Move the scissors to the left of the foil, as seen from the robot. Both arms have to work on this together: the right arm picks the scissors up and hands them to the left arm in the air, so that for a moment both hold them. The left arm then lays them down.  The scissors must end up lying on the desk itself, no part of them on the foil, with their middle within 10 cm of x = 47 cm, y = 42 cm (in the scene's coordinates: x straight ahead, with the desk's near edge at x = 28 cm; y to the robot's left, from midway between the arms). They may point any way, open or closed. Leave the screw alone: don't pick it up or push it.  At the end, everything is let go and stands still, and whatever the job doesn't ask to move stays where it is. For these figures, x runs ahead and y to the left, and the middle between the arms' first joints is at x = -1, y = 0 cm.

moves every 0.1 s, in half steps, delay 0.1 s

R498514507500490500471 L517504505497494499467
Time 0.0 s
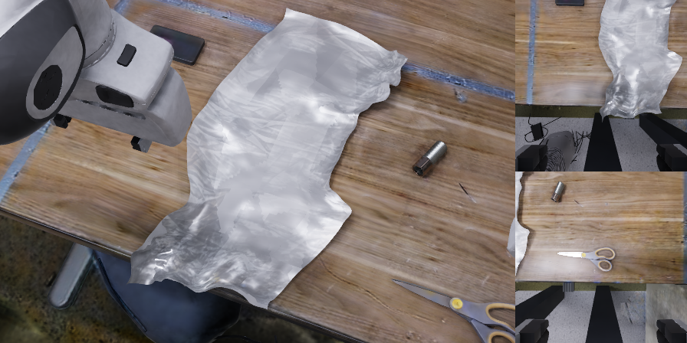C562 R577646295500600501594500466079e539560186 L459645338500600499595499467078e422561229

R495526515500482500471 L531508508496486499467
R489550523500468500488 L557514516490476497483
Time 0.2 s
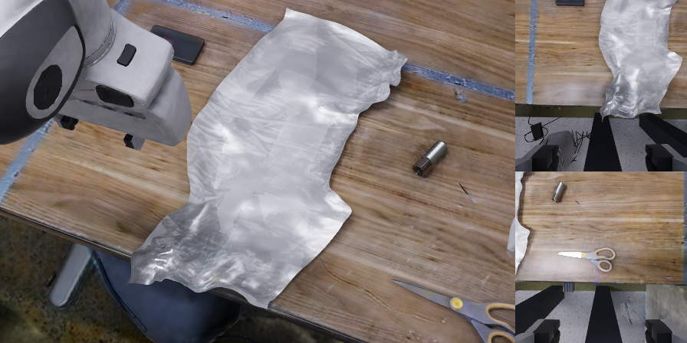C562 R578646296500600501595500467051e540560186 L460645338500600499595499468051e422561229

R484572531498458501509 L582520522484468497505
R482590534496452501500 L597528529482464496500
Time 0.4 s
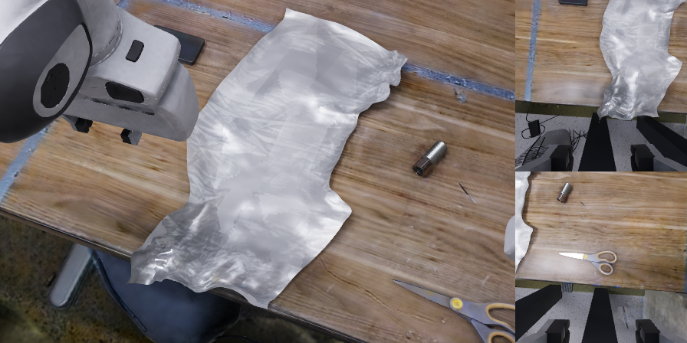C562 R577648297501600502597500475049e540560188 L462645338501600499597499474043e423560230

R483596536494450502500 L604534535480462497500
R487596534494448500500 L605536537477462495500
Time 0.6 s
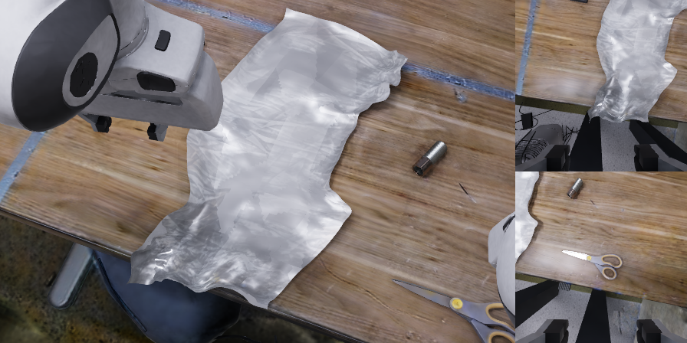C562 R576651299500600503599500484050e542559191 L467646339502600497598498481046e425559233

R489596534496448499500 L603536538477460495500
R490594531496448499500 L602536536479460495500
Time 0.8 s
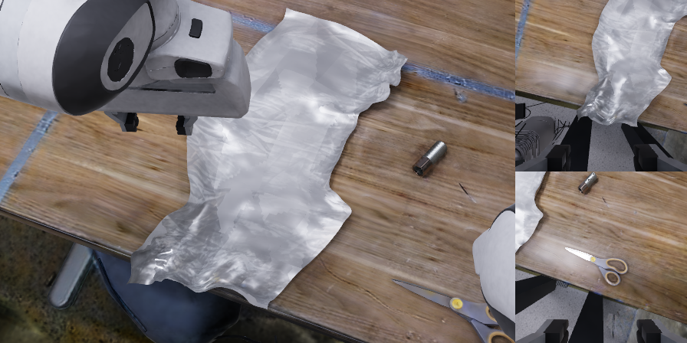C562 R574659303500600502600500500050e546556198 L475648341504600492600496493045e428556242

R489594529496448499500 L601534534479460495500
R490594527495448498500 L603534531479460495500
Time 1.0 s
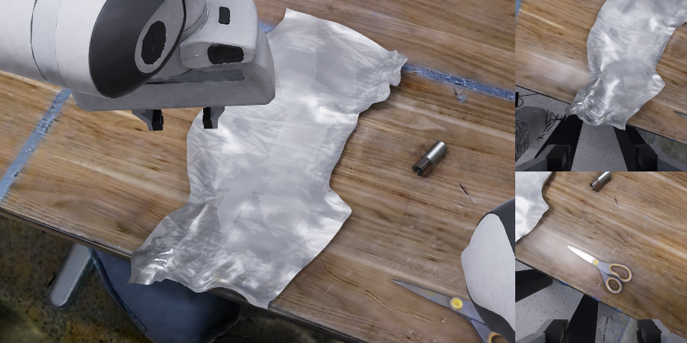C562 R573665305499600502599500513050e548555204 L482650344506599488600495503045e431555248

R490594525497448497500 L602534529479460495500
R492596524497448499500 L602536529481460494500
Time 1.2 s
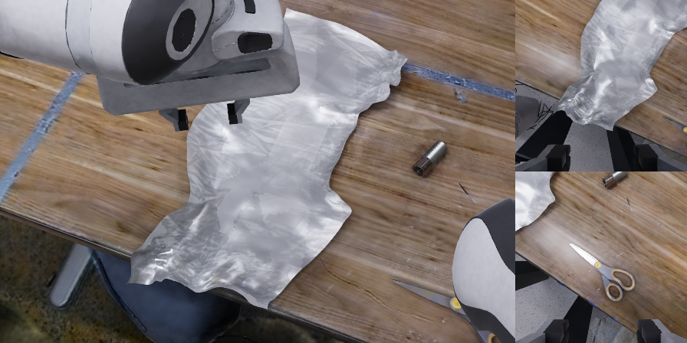C562 R572671307499600502597500526050e550554211 L488652345508598484599494513045e434554254

R491596522497448499500 L601538528481460494500
R493596522496448499500 L601538528479460495500
